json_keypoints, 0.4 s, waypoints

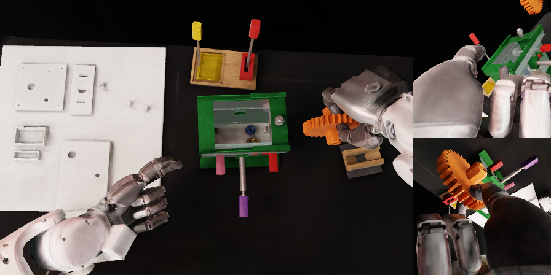R 450 -169 255, 0 -1 -100, -98 -20 0, 14, tips -40 -86 194, -37 -105 193, -20 -78 101, 0 -78 92, 18 -85 81. L 382 107 207, 49 -84 23, 1 -26 -97, 35, tips -50 76 196, -47 120 196, -20 76 99, 0 77 93, 18 84 83. Camera 248 51 965, 24 0 -97, 0 -100 0
{"right": {"points": [449.5, -167.9, 375.2, 466.8, -165.8, 255.3, 433.0, -172.5, 255.2], "thumb": [-39.8, -86.0, 194.4], "index": [-37.0, -104.6, 193.5], "middle": [-19.8, -77.5, 100.6], "ring": [-0.2, -78.0, 92.3], "little": [18.2, -84.9, 80.9]}, "left": {"points": [323.1, 207.7, 179.2, 382.5, 99.8, 180.1, 382.2, 114.3, 233.6], "thumb": [-50.1, 75.8, 196.0], "index": [-47.2, 120.5, 196.5], "middle": [-20.2, 75.8, 98.8], "ring": [-0.4, 76.9, 93.1], "little": [18.4, 83.5, 82.7]}}

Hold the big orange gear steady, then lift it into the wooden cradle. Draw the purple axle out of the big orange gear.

{"right": {"points": [434.1, -261.4, 324.7, 443.2, -259.3, 204.7, 424.1, -265.3, 204.8]}, "left": {"points": [375.2, 205.4, 197.7, 408.8, 88.4, 177.5, 398.6, 89.8, 234.1], "index": [-47.1, 120.2, 196.4]}}
